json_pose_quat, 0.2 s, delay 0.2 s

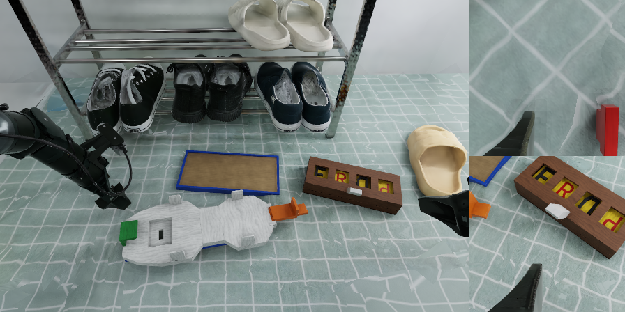R 251 -284 184, 66 27 -71, 37 -93 -1, 94. L 382 294 29, 22 -23 -95, -74 -67 -1, 92. Camera 2 35 527, 69 0 -72, -1 -100 0
{"right": {"position": [0.251, -0.284, 0.184], "rotation": [0.076, -0.908, -0.172, -0.376], "gripper": 0.094}, "left": {"position": [0.382, 0.294, 0.029], "rotation": [0.062, 0.903, -0.399, 0.148], "gripper": 0.092}}

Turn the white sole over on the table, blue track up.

{"right": {"rotation": [0.076, -0.908, -0.172, -0.375], "gripper": 0.095}, "left": {"position": [0.381, 0.290, 0.052], "rotation": [0.064, 0.901, -0.403, 0.148], "gripper": 0.094}}
